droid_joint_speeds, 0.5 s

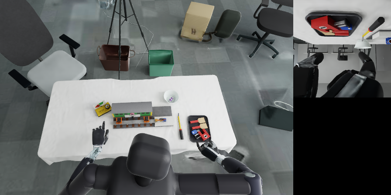R joints -8 -112 58 -106 90 40 -36, 254 -380 110, 88 14 -46, -15 99 0, 70, tips 18 -2 125, 22 93 147, 6 39 86, -11 34 83, -29 33 81. L joints 15 28 -16 -129 -79 33 -3, 296 264 161, 83 13 -55, 52 20 83, 57, tips -35 -4 127, -37 80 145, -11 34 85, 6 36 82, 22 39 80. Camera -10 -12 1197, 46 2 -89, 7 -100 2

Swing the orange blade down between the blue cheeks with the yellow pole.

done
